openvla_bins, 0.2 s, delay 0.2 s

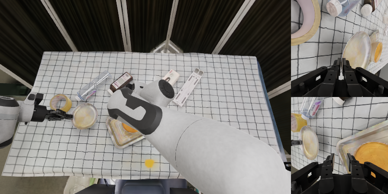R -116 74 751, -56 31 77, 83 19 53, 27. L -383 100 795, 72 20 66, 68 -35 -64, 4. Camera 863, 1 -37 -93

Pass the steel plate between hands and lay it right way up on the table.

148 133 132 128 138 124 81 124 135 140 128 127 126 0
